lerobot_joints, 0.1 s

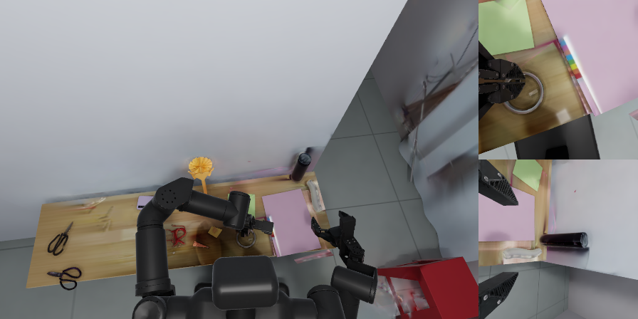R joints 25 -11 -32 -156 -3 72 42, 373 -332 218, 79 22 -57, 26 -97 -1, 108. L joints 86 168 62 -108 73 58 -4, 323 -16 49, 1 -13 -99, -98 19 -3, 7. Camera 52 -4 1353, 44 3 -90, 4 -100 -1
{"right_j1.pos": 24.9, "right_j2.pos": -10.9, "right_j3.pos": -32.4, "right_j4.pos": -156.0, "right_j5.pos": -3.4, "right_j6.pos": 72.2, "right_j7.pos": 42.4, "right_grip.pos": 100, "left_j1.pos": 86.1, "left_j2.pos": 167.9, "left_j3.pos": 61.9, "left_j4.pos": -107.6, "left_j5.pos": 72.8, "left_j6.pos": 57.6, "left_j7.pos": -4.2, "left_grip.pos": 6}

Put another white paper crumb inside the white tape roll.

{"right_j1.pos": 24.9, "right_j2.pos": -10.9, "right_j3.pos": -32.4, "right_j4.pos": -156.0, "right_j5.pos": -3.4, "right_j6.pos": 72.2, "right_j7.pos": 42.4, "right_grip.pos": 100, "left_j1.pos": 89.0, "left_j2.pos": 169.0, "left_j3.pos": 60.7, "left_j4.pos": -106.0, "left_j5.pos": 68.1, "left_j6.pos": 56.7, "left_j7.pos": -5.5, "left_grip.pos": 3}
